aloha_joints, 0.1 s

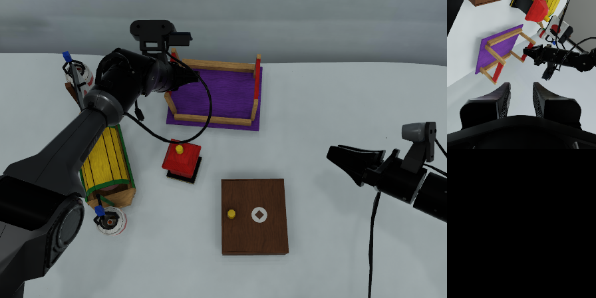R joints -10 105 -47 -80 -58 89, 392 -159 203, 50 80 -35, -38 56 74, 28. L joints -16 144 -117 4 38 -17, 581 148 99, 50 -11 -86, 3 99 -11, 8. Camera 163 18 791, 36 2 -93, 6 -100 0
[-0.273, 2.512, -2.047, 0.062, 0.666, -0.300, 0.08, -0.176, 1.839, -0.812, -1.390, -1.013, 1.549, 0.28]

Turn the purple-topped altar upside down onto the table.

[-0.269, 2.524, -2.049, 0.072, 0.666, -0.289, 0.00, -0.176, 1.839, -0.812, -1.390, -1.013, 1.549, 0.28]
